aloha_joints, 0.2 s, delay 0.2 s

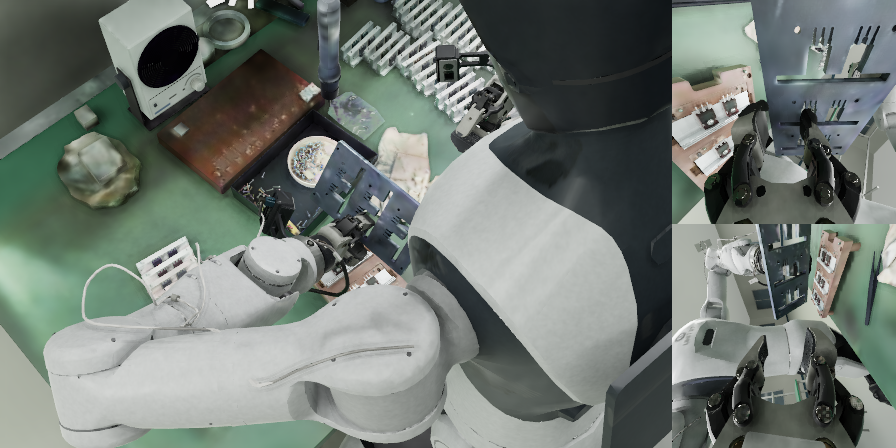R joints -59 -24 39 -88 56 -20 78, 280 -181 182, -17 97 -15, -2 -16 -99, 43. L joints 9 -39 32 -114 -50 -3 -4, 281 23 114, 13 -82 -56, 4 -56 83, 35. Camera -182 448 1266, 38 -31 -87, -63 -78 0
[0.155, -0.675, 0.557, -1.986, -0.880, -0.058, -0.072, 0.29, -1.037, -0.414, 0.675, -1.538, 0.975, -0.353, 1.358, 0.36]

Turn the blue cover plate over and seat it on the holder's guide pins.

[0.040, -0.722, 0.567, -2.117, -0.955, 0.325, -0.022, 0.15, -1.009, -0.402, 0.635, -1.536, 0.990, -0.365, 1.353, 0.36]
